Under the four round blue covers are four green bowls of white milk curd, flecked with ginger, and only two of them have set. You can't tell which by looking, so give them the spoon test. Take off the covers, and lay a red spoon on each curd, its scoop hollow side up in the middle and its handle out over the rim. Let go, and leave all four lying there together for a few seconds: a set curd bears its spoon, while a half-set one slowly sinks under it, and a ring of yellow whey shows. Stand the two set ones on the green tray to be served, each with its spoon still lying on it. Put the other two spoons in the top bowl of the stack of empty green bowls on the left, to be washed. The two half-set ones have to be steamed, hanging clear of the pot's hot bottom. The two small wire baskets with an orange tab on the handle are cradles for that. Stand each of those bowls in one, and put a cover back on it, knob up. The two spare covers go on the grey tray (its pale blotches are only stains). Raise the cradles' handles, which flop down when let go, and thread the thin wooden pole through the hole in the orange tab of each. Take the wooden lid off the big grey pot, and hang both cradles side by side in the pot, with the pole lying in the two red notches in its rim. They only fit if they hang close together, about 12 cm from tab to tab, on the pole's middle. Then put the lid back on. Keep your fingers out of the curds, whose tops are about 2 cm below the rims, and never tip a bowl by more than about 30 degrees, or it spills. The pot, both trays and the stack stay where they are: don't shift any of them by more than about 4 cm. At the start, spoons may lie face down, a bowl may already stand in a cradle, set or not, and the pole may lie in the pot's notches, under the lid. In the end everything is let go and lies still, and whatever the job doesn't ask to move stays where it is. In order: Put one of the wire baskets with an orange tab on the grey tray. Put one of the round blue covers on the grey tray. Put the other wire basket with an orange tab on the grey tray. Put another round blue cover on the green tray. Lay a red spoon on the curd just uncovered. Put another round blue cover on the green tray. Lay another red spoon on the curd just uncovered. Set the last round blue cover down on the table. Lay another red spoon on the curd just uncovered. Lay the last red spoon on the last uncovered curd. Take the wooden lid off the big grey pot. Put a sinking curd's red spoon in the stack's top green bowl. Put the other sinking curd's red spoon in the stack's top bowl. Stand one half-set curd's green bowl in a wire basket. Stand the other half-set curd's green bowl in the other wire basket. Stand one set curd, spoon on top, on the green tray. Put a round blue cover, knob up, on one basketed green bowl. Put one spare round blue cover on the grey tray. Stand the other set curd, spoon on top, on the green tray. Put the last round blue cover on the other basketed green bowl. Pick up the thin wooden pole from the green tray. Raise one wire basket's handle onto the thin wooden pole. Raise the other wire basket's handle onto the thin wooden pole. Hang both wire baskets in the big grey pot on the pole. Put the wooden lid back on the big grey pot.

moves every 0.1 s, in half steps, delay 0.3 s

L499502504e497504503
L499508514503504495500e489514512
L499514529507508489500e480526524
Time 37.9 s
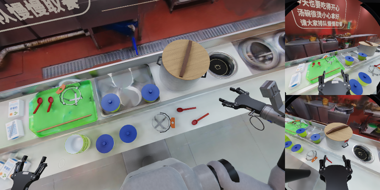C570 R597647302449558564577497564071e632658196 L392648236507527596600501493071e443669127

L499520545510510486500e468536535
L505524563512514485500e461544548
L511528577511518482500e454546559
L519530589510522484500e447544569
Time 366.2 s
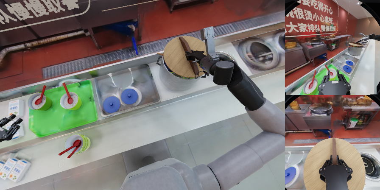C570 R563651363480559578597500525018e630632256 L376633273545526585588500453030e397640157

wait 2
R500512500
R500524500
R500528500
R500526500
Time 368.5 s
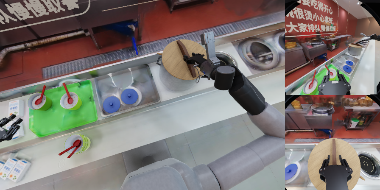C570 R563651359479559578597500526040e632633252 L376633273545526585588500453030e397640157

R503484486
R504484483
R504482483
R502492490
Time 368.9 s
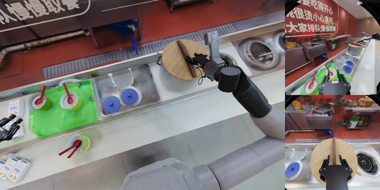C570 R564648355479558578597500526040e633633251 L376633273545526585588500453030e397640157

hold
R500504498
R500504498
R500504498
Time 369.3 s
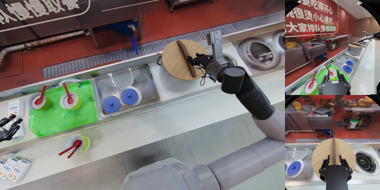C570 R565645353479558579597500526040e633634250 L376633273545526585588500453030e397640157

hold
hold
hold
hold
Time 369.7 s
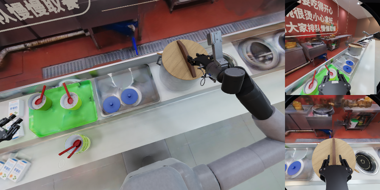C570 R565645353479558578597500526040e633634250 L376633273545526585588500453030e397640157

hold
hold
hold
hold
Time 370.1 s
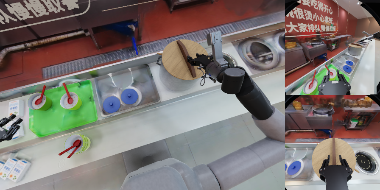C570 R565645353479559578597500526040e633634249 L376633273545526585588500453030e397640157

hold
hold
hold
hold
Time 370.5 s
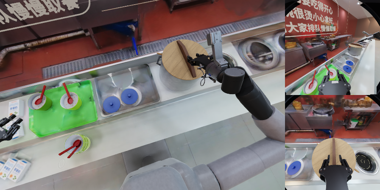C570 R565645353479559578597500526040e633634249 L376633273545526585588500453030e397640157

done
